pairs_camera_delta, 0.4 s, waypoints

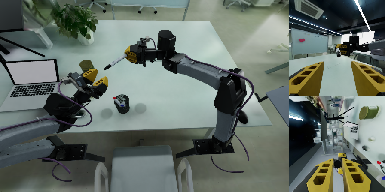R -80 -197 572, -100 -2 4, 2 54 84, 15. L -191 -89 523, 62 -78 7, 73 54 -41, 59. Camera 728, 3 -50 -86

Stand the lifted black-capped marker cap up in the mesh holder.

R: grip=-15 | L: position x=+38 y=-40 z=+7 rotation rx=+0.1 ry=-0.1 rz=-0.5 grip=+1
